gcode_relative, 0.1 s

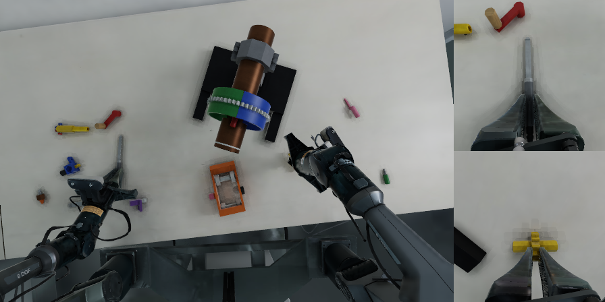R 269 -208 44, -2 -2 -100, -88 -47 2, 10. L 263 317 14, 67 -9 -74, -10 -99 4, 11. Camera 296 -17 696, 2 1 -100, -5 -100 -1

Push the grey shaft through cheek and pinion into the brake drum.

T1 G91 G1 X0.0 Y0.0 Z0.0 A0.0 B0.0 C0.0 S0.0
T2 G91 G1 X0.2 Y-0.6 Z1.3 A0.0 B0.0 C0.0 S0.0
